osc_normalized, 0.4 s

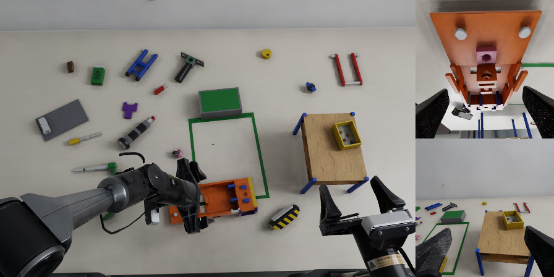R 182 -275 202, 97 15 -17, 14 -99 -7, 100. L 205 7 45, 8 -49 -87, 99 14 1, 100. Camera 3 3 850, 41 -1 -91, -2 -100 0

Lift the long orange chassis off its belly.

[0.000, 0.000, 0.000, 0.000, 0.000, 0.000, -1.00, 0.017, -0.073, -0.092, 0.000, 0.000, 0.000, -1.00]
